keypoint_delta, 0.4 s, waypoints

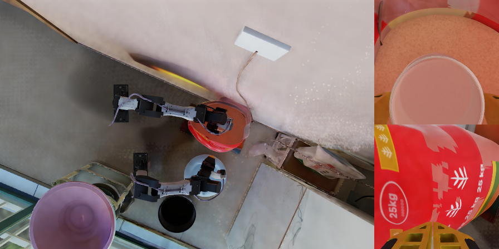R 144 1575 -197, 39 61 69, -13 78 -61, 0. L 201 1620 -13, 55 81 -21, -32 -2 -95, 87. Camera 1997, 1 100 -1, 100 -1 0

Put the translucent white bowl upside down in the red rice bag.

R497515503493507498492506498 L496522498490506506488507498
